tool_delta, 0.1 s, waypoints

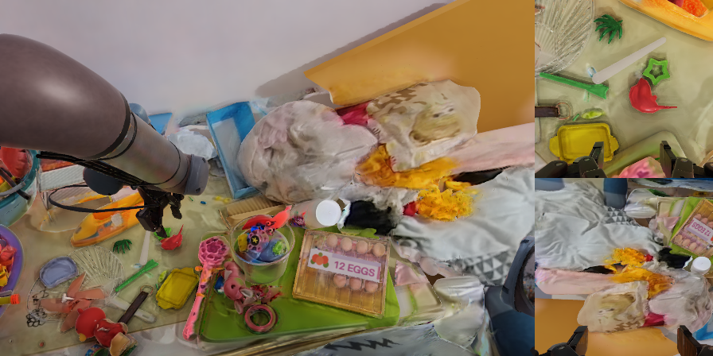R 527 328 707, -10 87 49, -97 2 -24, 88. L -235 832 744, 15 99 -6, 45 -1 89, 60. Camera 964, 0 67 74, 100 0 0

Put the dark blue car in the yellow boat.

R500500500 L400463515496491473501
